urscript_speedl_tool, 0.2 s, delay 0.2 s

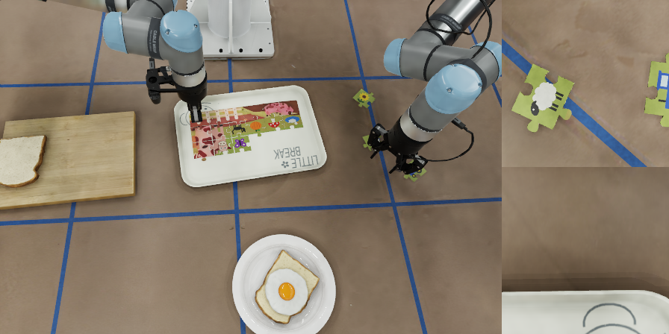R -106 811 513, -1 100 0, -18 0 98, 0. L 374 770 370, 1 100 1, 71 0 -70, 55. Camera 828, 5 91 41, 100 -5 0

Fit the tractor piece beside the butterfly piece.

speedl(in_tool([0.000, 0.000, 0.000, 0.00, 0.00, 0.00]), a=5) # right
rq_move(255) # right
speedl(in_tool([0.009, 0.014, 0.000, 0.01, -0.01, 0.05]), a=5) # left
rq_move(95) # left
